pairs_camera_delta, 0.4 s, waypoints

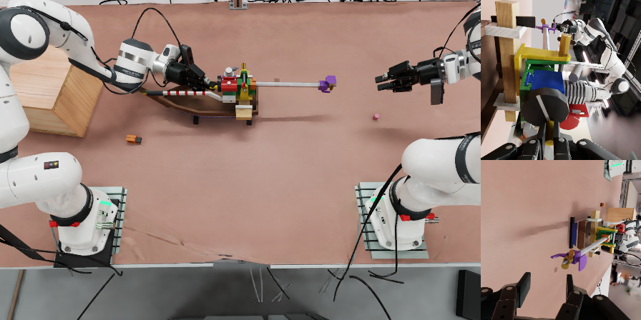R 473 -261 988, -85 12 51, -51 -36 -78, 46. L -100 -261 1024, 89 38 -26, -2 -52 -85, 13. Camera 1027, 0 -37 -93

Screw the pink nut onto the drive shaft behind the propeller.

R: position x=+22 y=+5 z=-22 rotation rx=+12.3 ry=+0.0 rz=-18.7 grip=+1 | L: rotation rx=+0.0 ry=-0.1 rz=+0.0 grip=-13
